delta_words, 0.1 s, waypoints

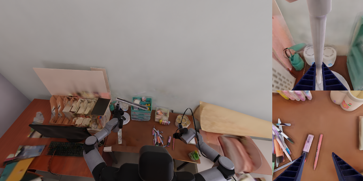R 423 1168 453, -1 91 40, 100 4 -6, 59. L -182 1077 738, 1 34 94, 100 8 -4, 15. Camera 1300, 0 73 68, 100 -1 0

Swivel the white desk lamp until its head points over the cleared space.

R down 1 tipaway 0 open 1 L right 4 down 1 near 3 cw 17 close 15
